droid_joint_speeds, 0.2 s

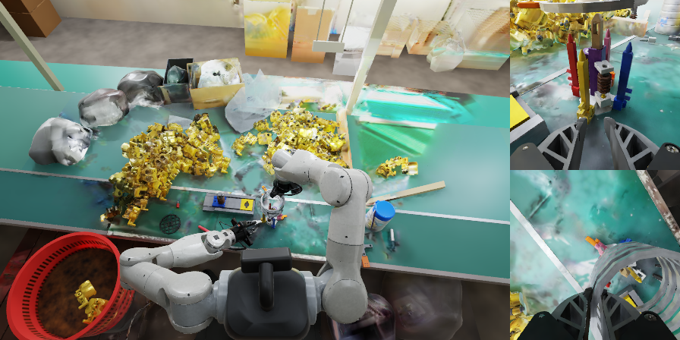R joints 37 -82 -66 -84 -53 -48 -17, 461 -105 211, 0 0 -100, -70 71 0, 6. L joints 43 -36 8 -103 -52 -5 6, 375 12 63, 47 -74 -47, -84 -54 1, 18. Camera -119 31 1310, 54 -2 -84, -5 -100 -1

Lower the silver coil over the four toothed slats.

[-0.10, 0.00, -0.03, 0.00, 0.02, 0.09, 0.08, 1.00, 0.00, 0.00, 0.00, 0.00, 0.00, 0.00, 0.00, 0.79]
